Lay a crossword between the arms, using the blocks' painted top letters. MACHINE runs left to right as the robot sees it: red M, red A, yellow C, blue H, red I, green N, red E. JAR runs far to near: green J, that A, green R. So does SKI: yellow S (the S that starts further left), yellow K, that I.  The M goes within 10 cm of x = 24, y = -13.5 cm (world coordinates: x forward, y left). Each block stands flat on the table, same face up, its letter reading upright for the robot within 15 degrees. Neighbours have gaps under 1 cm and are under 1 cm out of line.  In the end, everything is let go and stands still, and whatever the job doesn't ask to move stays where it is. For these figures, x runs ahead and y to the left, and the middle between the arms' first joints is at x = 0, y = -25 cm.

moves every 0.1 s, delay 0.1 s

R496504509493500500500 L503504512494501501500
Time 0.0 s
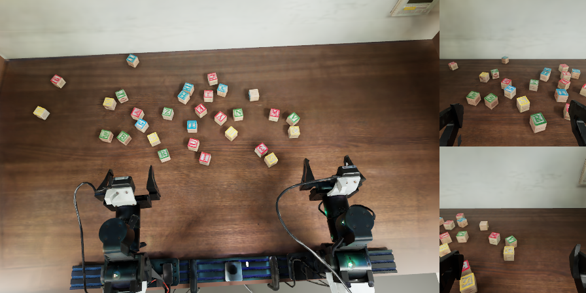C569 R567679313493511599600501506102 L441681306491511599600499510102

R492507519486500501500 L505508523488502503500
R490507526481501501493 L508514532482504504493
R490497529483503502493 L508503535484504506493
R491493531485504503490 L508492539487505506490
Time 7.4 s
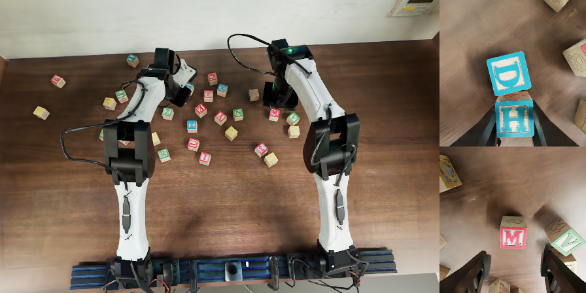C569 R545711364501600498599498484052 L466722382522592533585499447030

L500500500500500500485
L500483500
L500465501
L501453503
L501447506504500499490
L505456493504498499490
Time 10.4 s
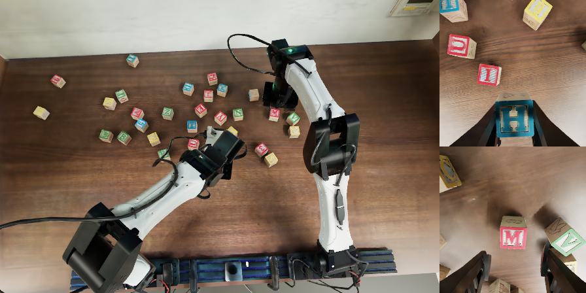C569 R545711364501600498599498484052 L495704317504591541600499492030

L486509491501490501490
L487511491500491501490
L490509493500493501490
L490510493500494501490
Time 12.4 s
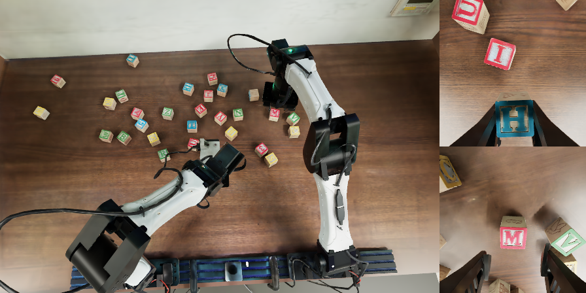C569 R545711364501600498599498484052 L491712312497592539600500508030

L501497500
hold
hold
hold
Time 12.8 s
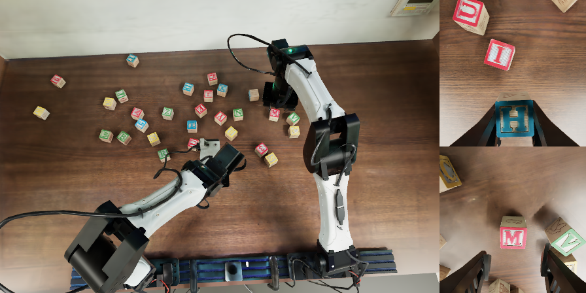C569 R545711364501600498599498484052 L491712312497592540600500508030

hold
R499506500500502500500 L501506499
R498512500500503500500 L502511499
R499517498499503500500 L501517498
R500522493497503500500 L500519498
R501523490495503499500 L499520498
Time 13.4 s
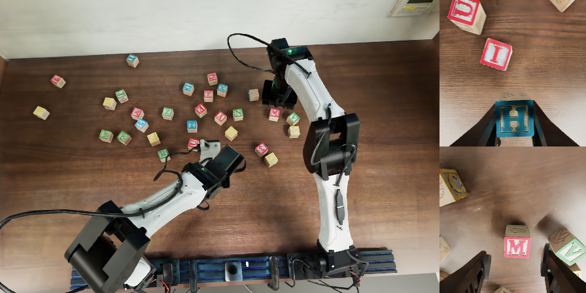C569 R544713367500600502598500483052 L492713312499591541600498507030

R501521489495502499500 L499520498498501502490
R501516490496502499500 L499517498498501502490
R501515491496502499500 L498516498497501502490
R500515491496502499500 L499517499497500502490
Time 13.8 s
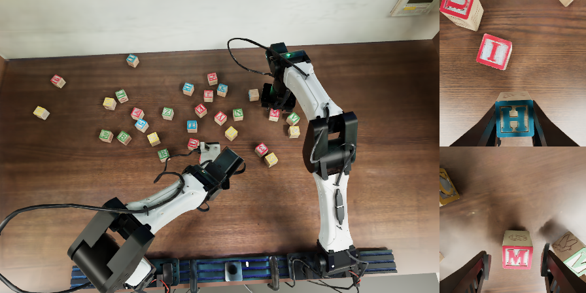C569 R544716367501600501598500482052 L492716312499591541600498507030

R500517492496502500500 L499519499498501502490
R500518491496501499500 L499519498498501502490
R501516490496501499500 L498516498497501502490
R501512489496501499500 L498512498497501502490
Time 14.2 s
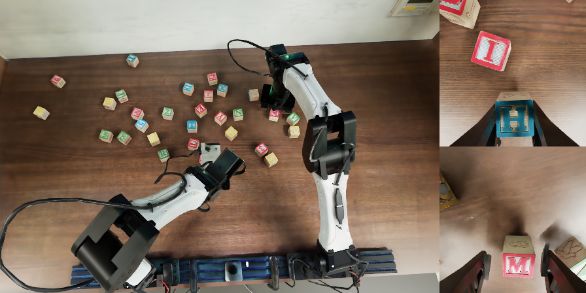C569 R544719367500600502598500481052 L492719312499591541600498507030

R501510490496501499500 L499510499
R500508491496501500500 L499510499
R500508491496501500500 L499510499
R500508491496501499500 L499510499
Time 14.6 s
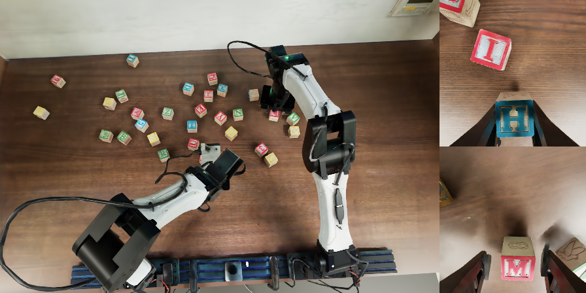C569 R544719367501600501598500481052 L492719312499591541600498507030

R500508492496501499500 L499508499
R500506494 L500504499
R500503495 L500502499
R499501497
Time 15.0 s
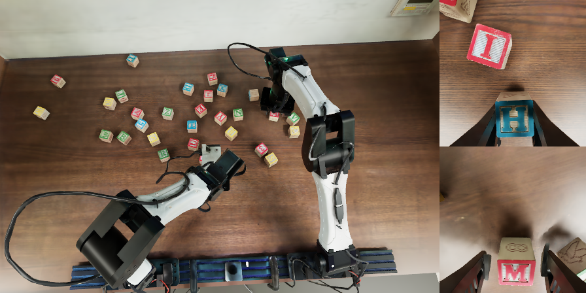C569 R544721365501600499598499480052 L492721312498592540600500507030

R499499498
hold
hold
hold
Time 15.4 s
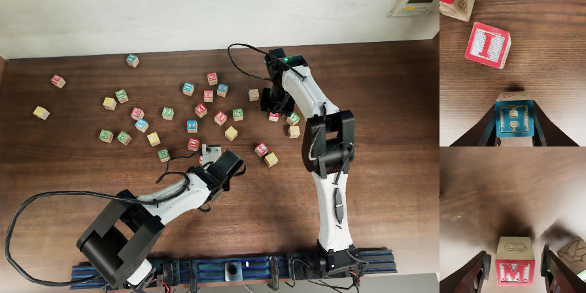C569 R544722365501600498598498480052 L492721312498592539600500506030

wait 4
R500499501501500500461 L500500500500499500521
R500499501501500500461 L500500501500499500521
R500499500501500500483 L500500501500499500514
R500499500500500501485
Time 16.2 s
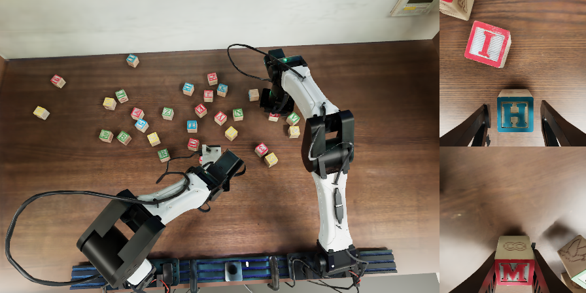C569 R544722365501600498598498480029 L492722312498592539600500506049

R500499500500500501485
R500499500500500500485
R499487504502500501490 L504487505502500498500
R498476509504500501490 L508474510504500497500
R498461510505500501490 L509460510504500497500
R497448514507500502490 L511446513506500495500
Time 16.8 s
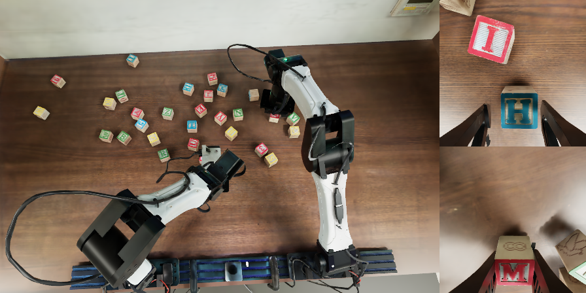C569 R544719363502600495598497480029 L491720311496593536600502506049

R492447511507499502490 L500447518507501494500
R487450507507498502490 L489455522506501494500
R479457500507497502490 L475468524503503496500
R473461495507497502490 L470476524502505497500
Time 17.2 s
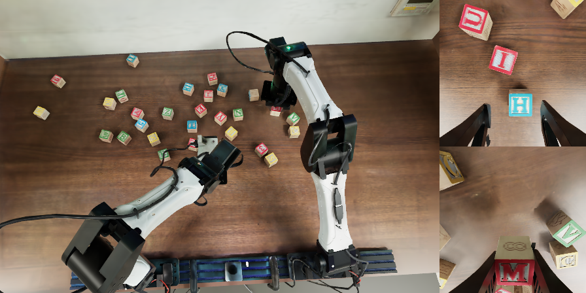C569 R543709363502600495598497482029 L488709315498592539600499508049

R469464489507498503490 L469480524502507498500
R468464486507498503490 L469481523502508498500
R468469482506499503490 L469483523502509498500
R468476482506499503490 L469482524502509498500
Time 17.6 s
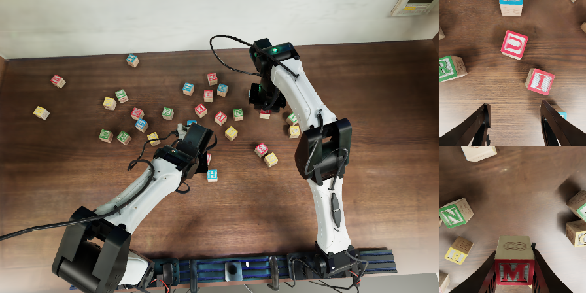C569 R533703357502600496599498487029 L475708321498593537600499508049

R467481482505499503490 L470481526503509497500
R467481482505499503490 L470481527504509497500
R467480483505499503490 L469484526503509498505
R467480483506500503490 L469487526502510498505
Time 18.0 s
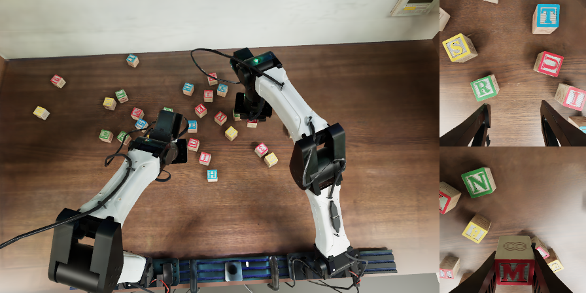C569 R521702348502600496600497491029 L460705328500593537600497505052

R467480483506500503490 L469489526502510498500
R467481483505500503490 L468491525501510499500
R467482483505500504490 L468491525501509499500
R467483483505500504490 L468491526501509499500
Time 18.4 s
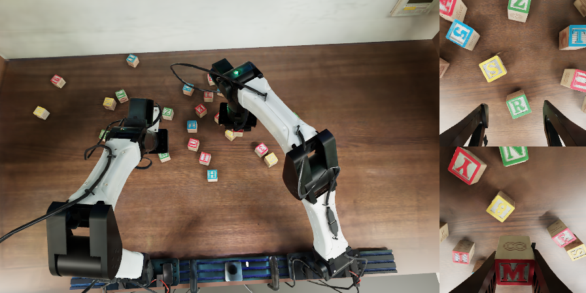C569 R510701340502600496600497494029 L448705335503593536600497501054

R467483483505500504490 L467491526502509498500
R466483483505499504490 L466491526502509498500
R466483483505499504490 L466492525502509499505
R466484483505500505490 L466492526502509499505
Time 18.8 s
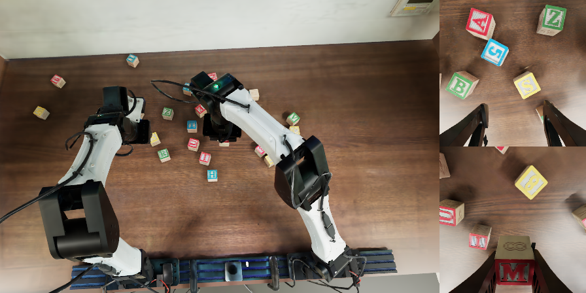C569 R500701332503600497600497498029 L435705342505594534600496498056

R465484484505500505490 L466492526503508499500
R465485484505500505490 L465493526503508499500
R463486485505500505490 L465493526503508499500
R462486486505499505490 L464494526503508499500
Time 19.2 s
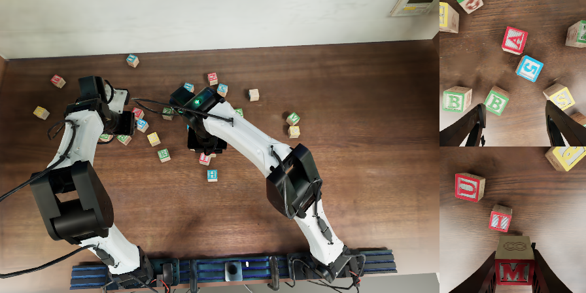C569 R490701323502600497600498501029 L423706348506594533600495494058

R461489486505499505490 L463494526503508499500
R463496484503500503490 L463494526503507499500
R464502483501500502490 L463495526503507499500
R464503483501500501490 L463495526503507499500
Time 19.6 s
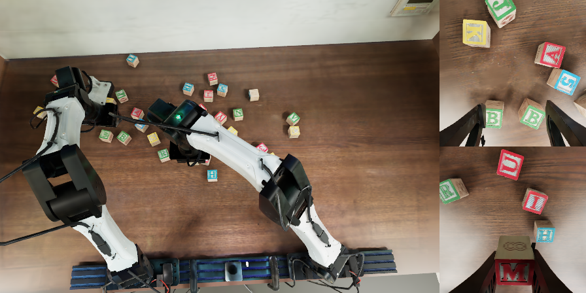C569 R478699316498600501600502505029 L410706355508595531599495491058

R467502485501500502490 L466495524503507499500
R469500487502499502490 L469495522503507499500
R480508494501500501490 L484499523505506500500
R488515501501500500490 L497502523507506500500
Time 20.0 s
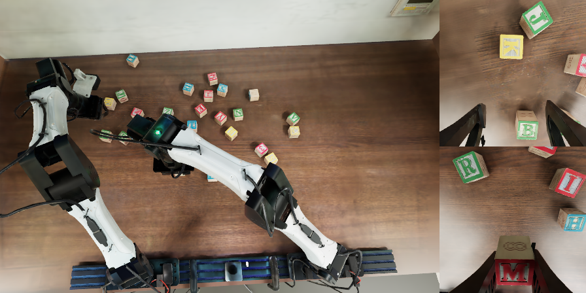C569 R470700310499600500600501507029 L400707361509595530599494488058

R495519505500500499490 L506504521507505500500
R497518506 L506501518506504500500
R499518505 L508501516505504500500
R500517504499499498490 L510503514504503500500
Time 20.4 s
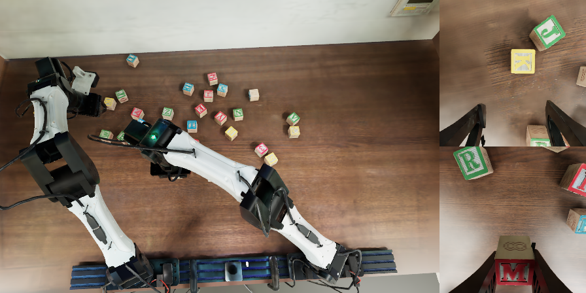C569 R468704309499600500600501507029 L398709365508594534599497486058

R499515505 L510503513504503499500
R499515505 L510505511502503499500
R498515505 L509507509
R499514505500499499490 L509508510502502499500
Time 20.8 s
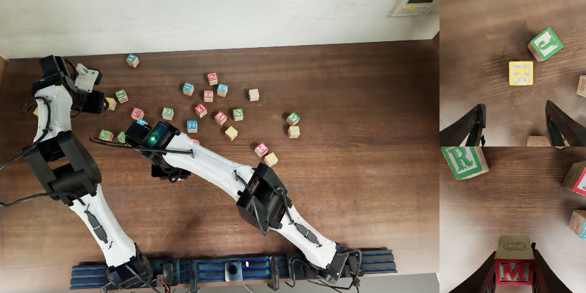C569 R468707309501600499600499507029 L399710368508593537599498484058

R499512505 L507503511503502500500
R499510505 L506499508503501499500
R499509505 L506500504
R499508505 L505500503
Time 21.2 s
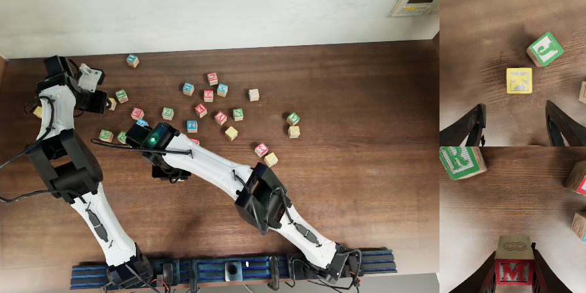C569 R468709309501600498600499507029 L400712370508592538599499483058

R499507505 L505500503
R499507505 L505500503
R499506505 L505500503
R499506505 L505500502
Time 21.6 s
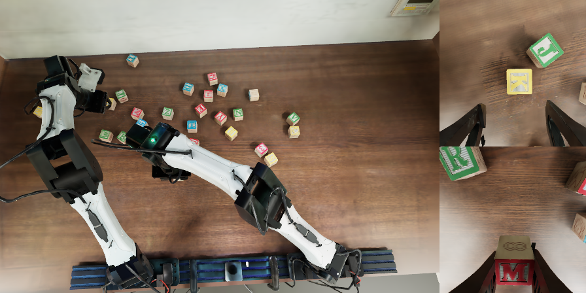C569 R468709309501600499600499508029 L400712370508592538599499483058

R500503504 L503500502
R499500504
R498497503
R498496503
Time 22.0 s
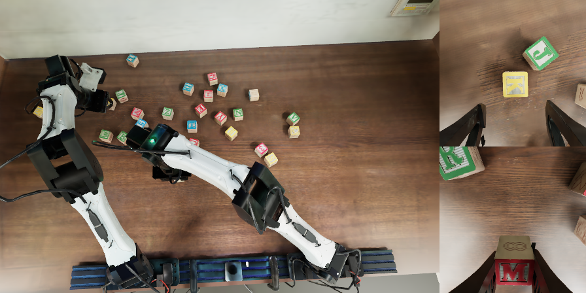C569 R468711309502600498600498509029 L402712371509592539598498482058

R498496502
R498497502
R498497502
R499497502
R499498501
hold
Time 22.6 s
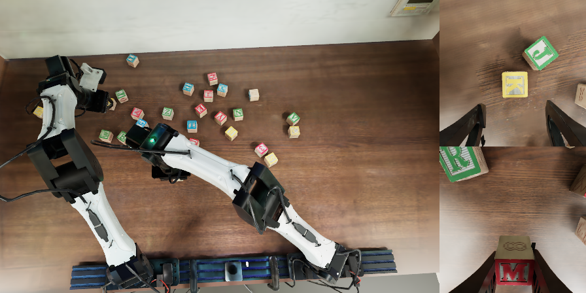C569 R468711309501600498600499509029 L402712371509592539598497482058

hold
R502506503 L501506503
R504512505 L502512505500501501500
R506517504 L503517507
R511521501498500496490 L503517507
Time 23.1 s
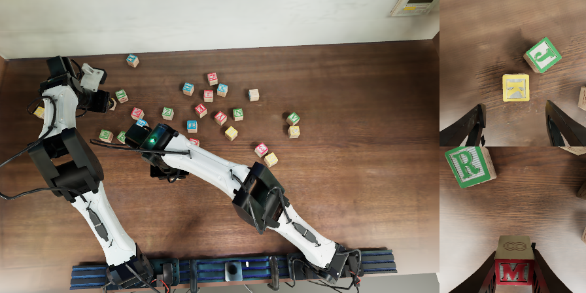C569 R466712311499600500600501509029 L402714372509592539598498482058

R510519500498500496490 L502514506
R509518499498500497490 L500510506
R509517498498500496490 L499503506
R510517497498501496490 L499502506
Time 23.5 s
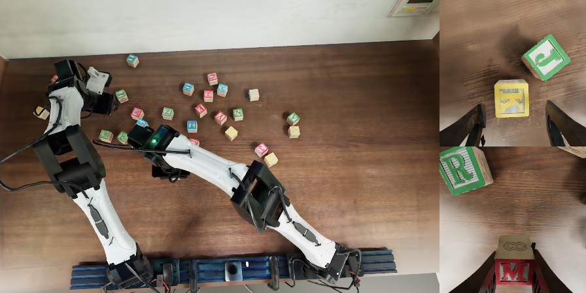C569 R466715312499600500600501509029 L403720373510592537598497481058

R509516498498501496490 L499502507
R509517498498501496490 L498503508
R509517498498501496490 L498504508
R509517498498501496490 L498502507
